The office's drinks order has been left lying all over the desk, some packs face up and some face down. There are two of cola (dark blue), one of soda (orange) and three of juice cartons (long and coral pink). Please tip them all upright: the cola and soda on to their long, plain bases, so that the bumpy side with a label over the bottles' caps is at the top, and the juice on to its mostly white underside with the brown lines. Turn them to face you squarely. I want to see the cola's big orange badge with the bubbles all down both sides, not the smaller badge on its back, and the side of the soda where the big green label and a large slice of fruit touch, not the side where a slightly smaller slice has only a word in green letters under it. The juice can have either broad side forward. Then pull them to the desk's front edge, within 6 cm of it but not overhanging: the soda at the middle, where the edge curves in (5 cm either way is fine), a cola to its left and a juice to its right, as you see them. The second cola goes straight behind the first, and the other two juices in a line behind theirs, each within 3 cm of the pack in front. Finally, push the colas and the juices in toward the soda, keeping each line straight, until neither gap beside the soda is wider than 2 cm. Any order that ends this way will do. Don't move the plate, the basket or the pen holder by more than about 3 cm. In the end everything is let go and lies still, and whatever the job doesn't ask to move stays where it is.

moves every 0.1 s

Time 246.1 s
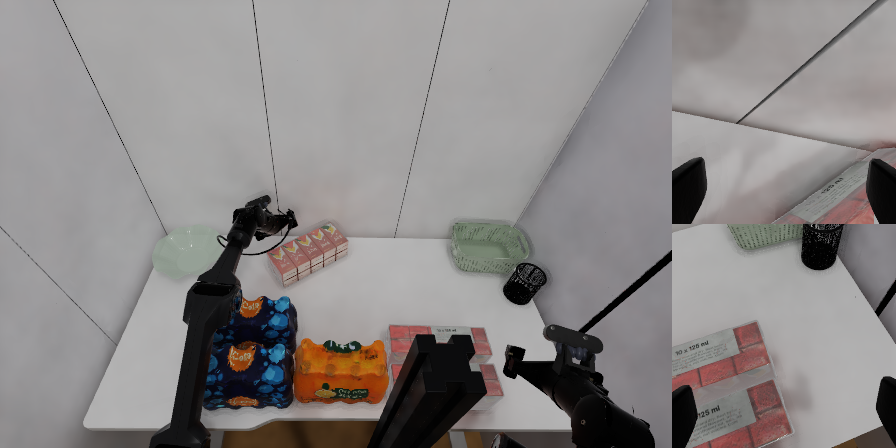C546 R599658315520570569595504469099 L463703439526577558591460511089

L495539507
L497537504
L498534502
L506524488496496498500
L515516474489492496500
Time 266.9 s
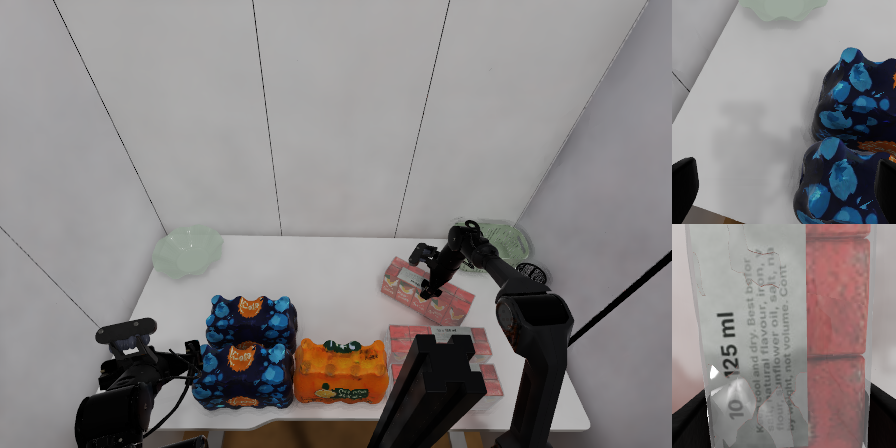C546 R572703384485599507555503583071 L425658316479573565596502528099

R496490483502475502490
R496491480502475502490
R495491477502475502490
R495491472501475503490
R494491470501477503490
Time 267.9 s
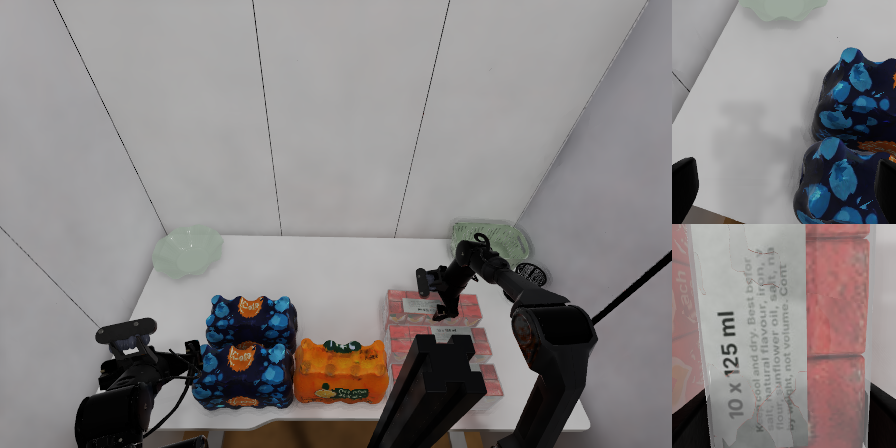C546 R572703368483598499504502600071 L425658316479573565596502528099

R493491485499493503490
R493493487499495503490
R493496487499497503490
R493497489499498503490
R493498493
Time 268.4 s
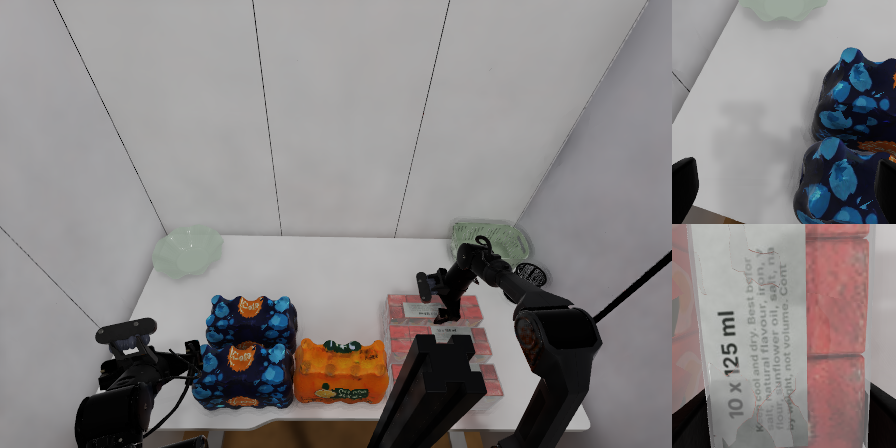C546 R572703366482598499500501600071 L425658316479573565596502528099

R494499497
R494500499
R494500498
R494500498
R494500498
R494500498
R494500498
R494500498
R494500498
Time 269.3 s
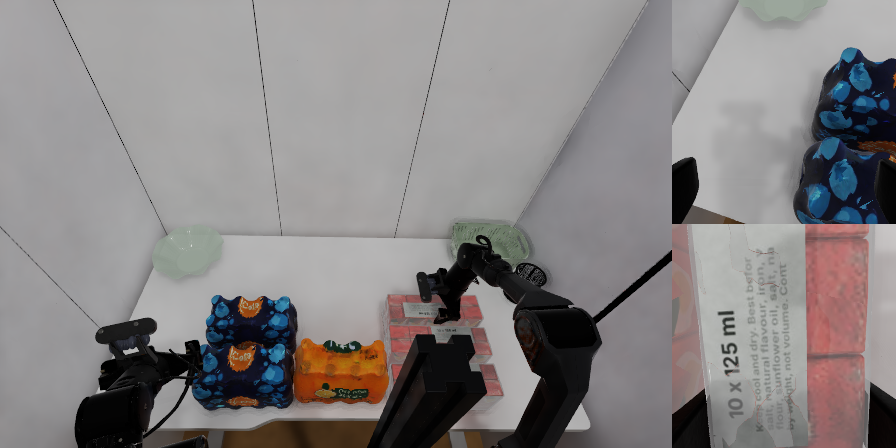C546 R572703366482598498499502600071 L425658316479573565596502528099

R494500498
R495500498
R495500498
R496500498
R497500498
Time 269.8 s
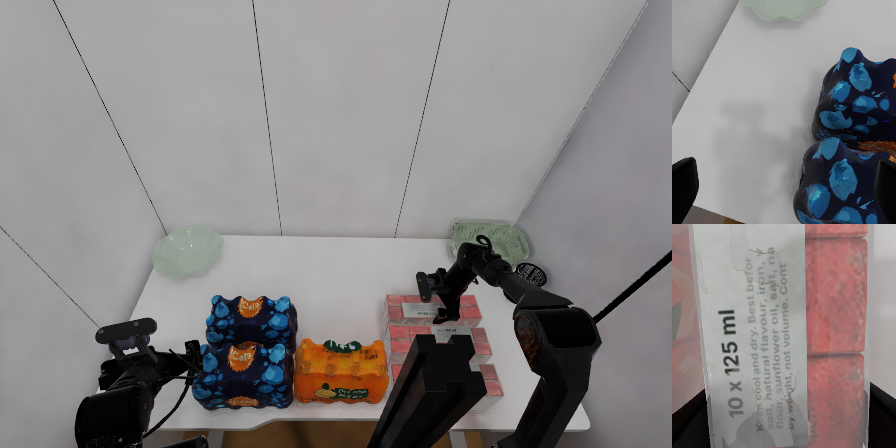C546 R571703366480598498499502600071 L425658316479573565596502528099

R498500498
R498500499
hold
hold
hold
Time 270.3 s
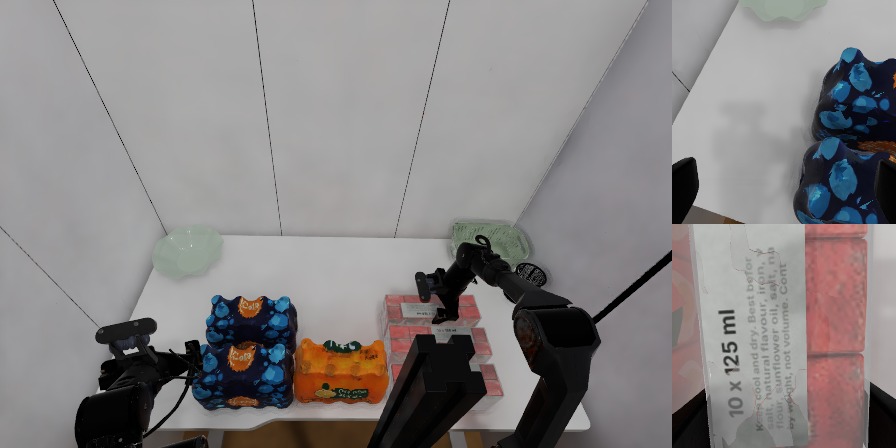C546 R570703366480598498498502600071 L425658316479573565596502528099

hold
hold
R501500499500501499514
R501500499500501499513
R501500499500500499510
R506500501
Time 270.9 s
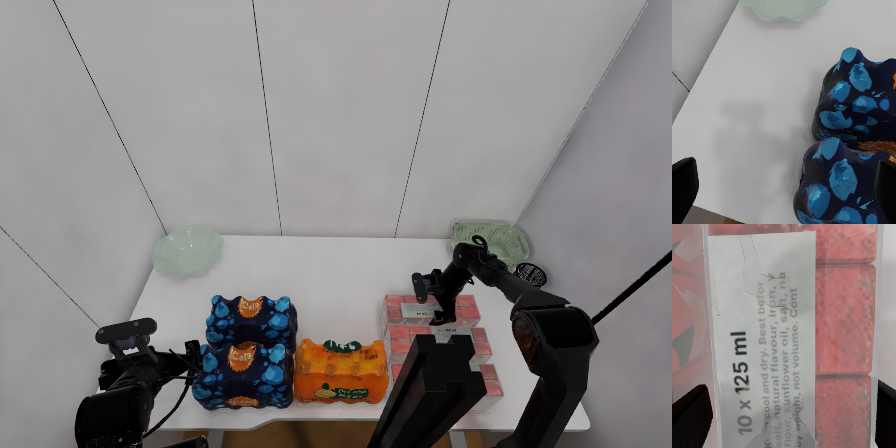C546 R568703365479598496497503600082 L425658316479573565596502528099

R508500502
R508500502
R507500502
R505500502
R503481502
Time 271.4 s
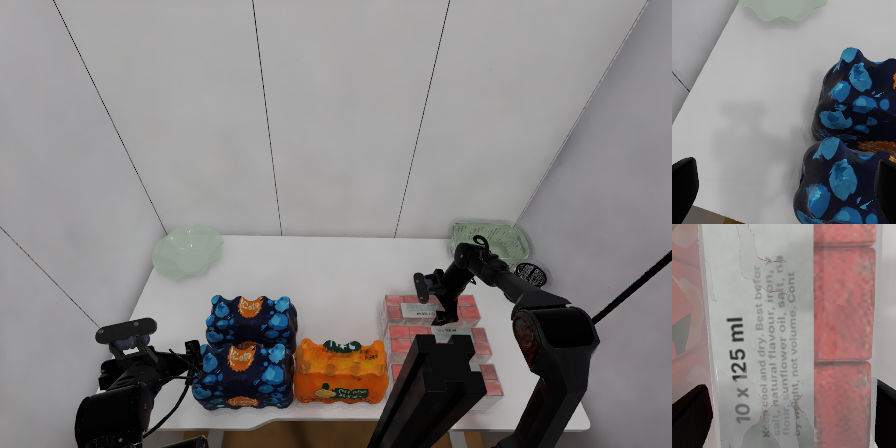C546 R570703365480598497498503600082 L425658316479573565596502528099

R501462502
R511440494505512500517
R521427485508524500517
R532429472511538500508
R538437461511546501500
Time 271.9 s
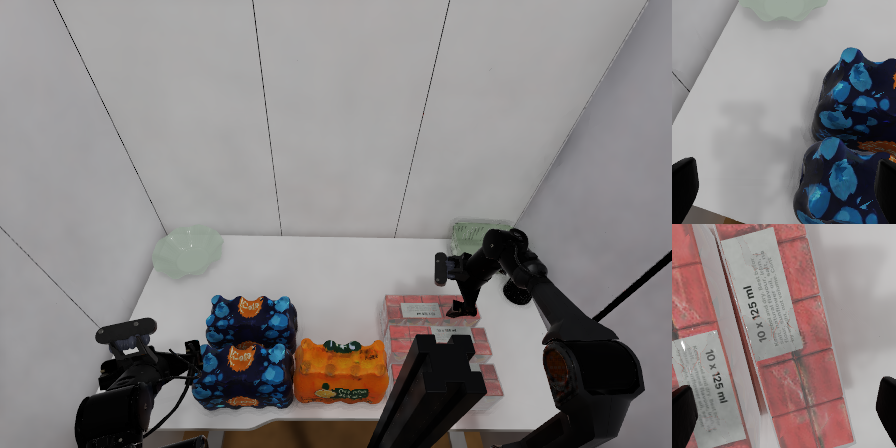C546 R577677361482597514527491596099 L425658316479573565596502528099

R538450452511551504500
R537457449513552506500
R533466447514552508500
R530471446516552510500
R526479448518551512500
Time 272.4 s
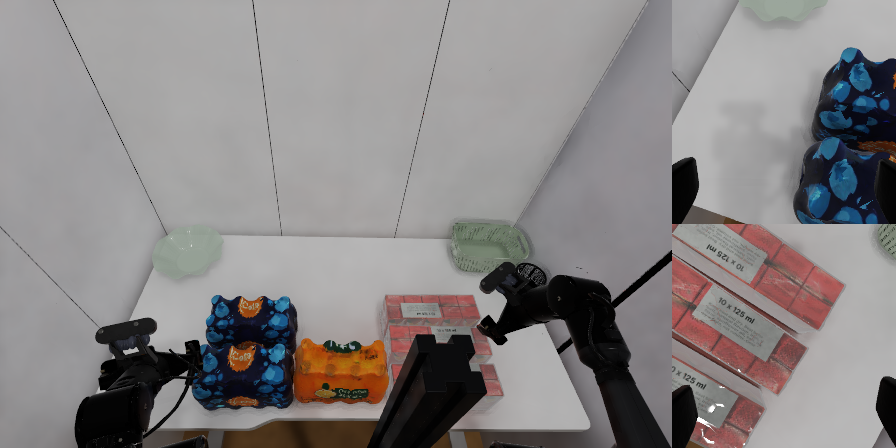C546 R591660337495591541585483549099 L425658316479573565596502528099

R523484449521551513500
R520492452523549514500
R519496453524548515500
R515500464521539514500
R511501473518531512500
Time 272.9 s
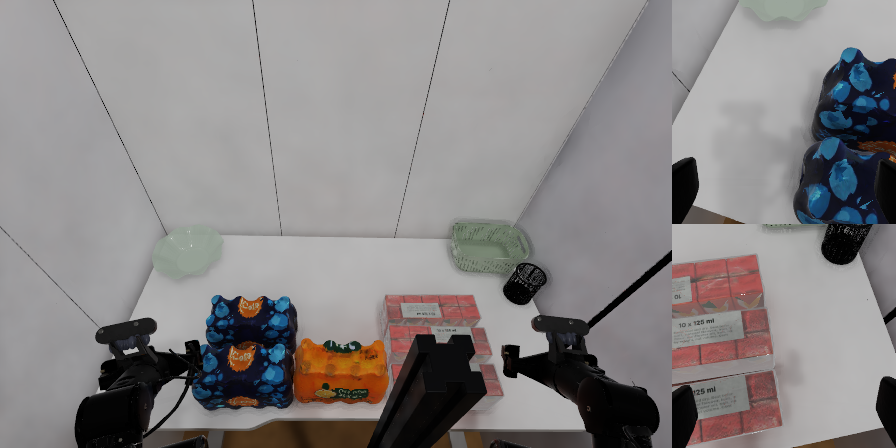C546 R598658316515575564598497481099 L425658316479573565596502528099

R506500488511517507500
R503498497506508503500
R501497502504502501500
R500497503
R500497504
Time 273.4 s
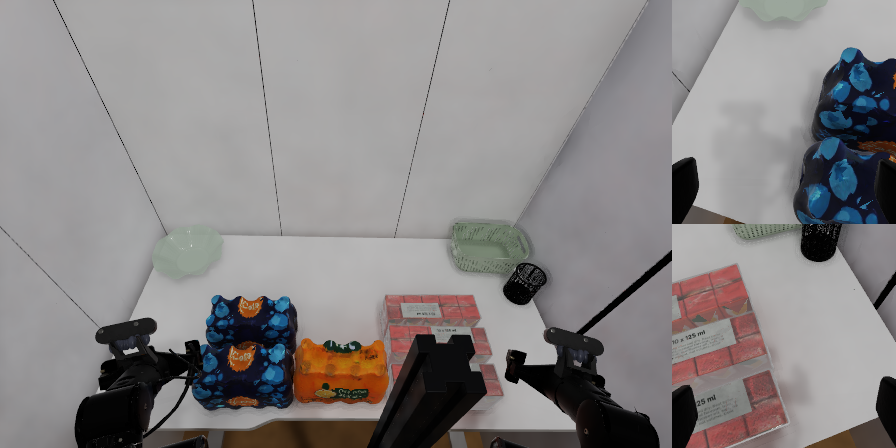C546 R599659313519572567595503470099 L425658316479573565596502528099

R500497504
R501498503
R501499502
hold
hold
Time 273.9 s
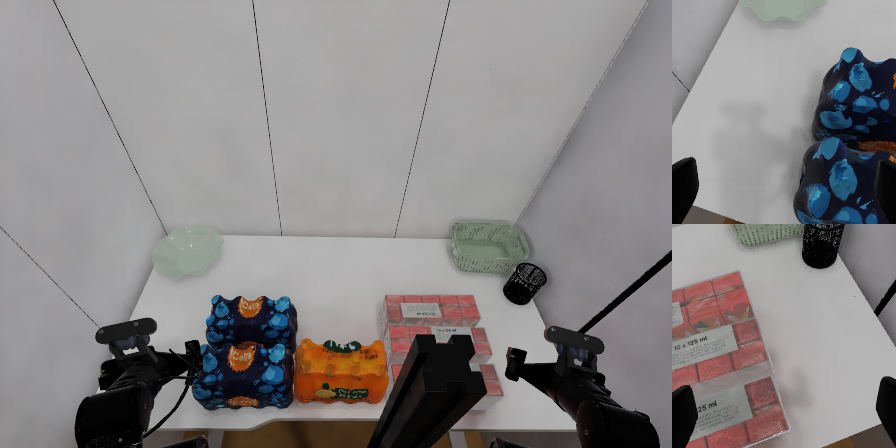C546 R600658314519570569596503471099 L425658316479573565596502528099

hold
hold
hold
hold
hold
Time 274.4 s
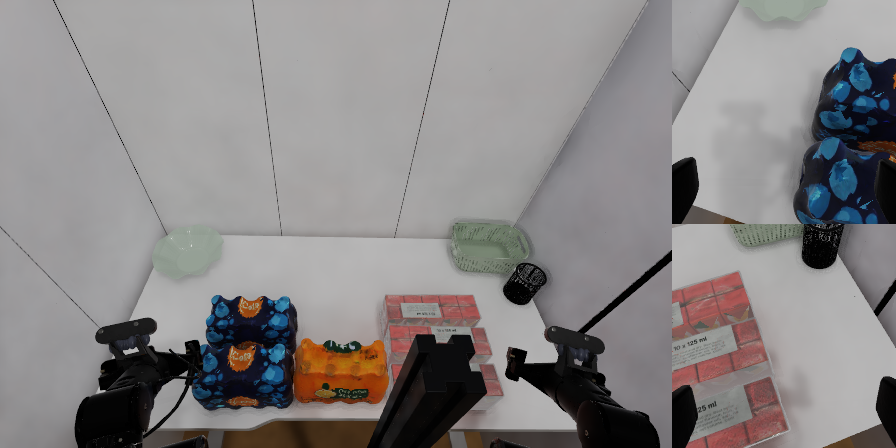C546 R600658314519570569596503471099 L425658316479573565596502528099

hold
hold
hold
hold
hold
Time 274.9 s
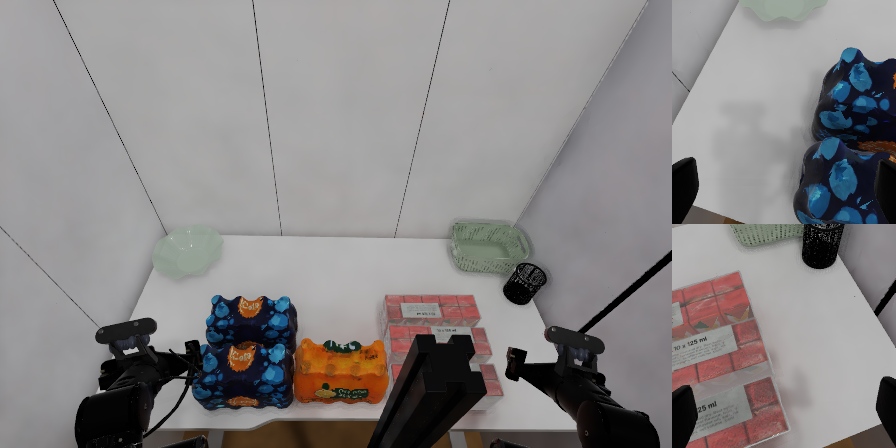C546 R600658314519570569596503471099 L425658316479573565596502528099

hold
hold
hold
hold
hold
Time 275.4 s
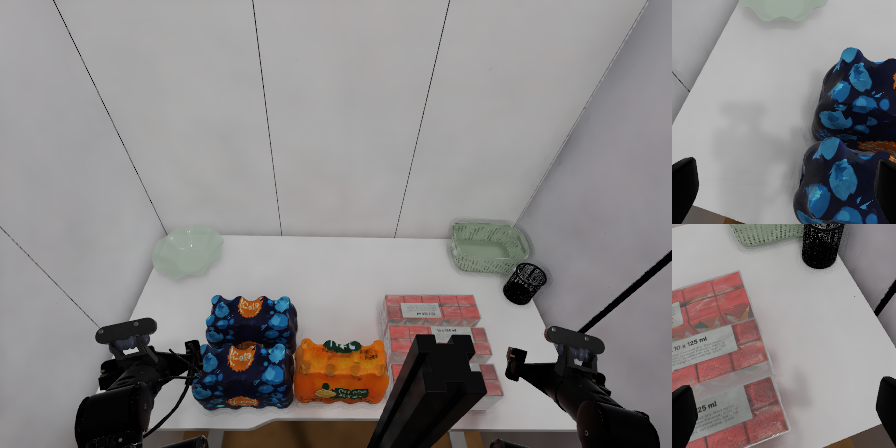C546 R600658314519570569596503471099 L425658316479573565596502528099

hold
hold
hold
hold
hold
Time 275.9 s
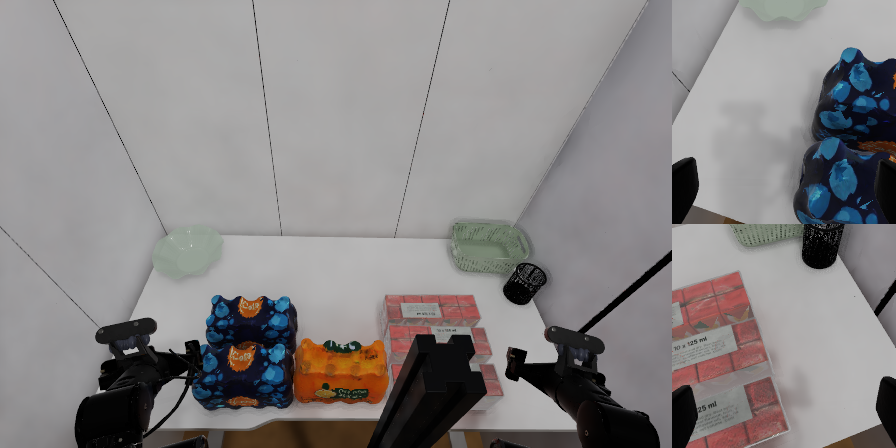C546 R600658314519570569596503471099 L425658316479573565596502528099

done
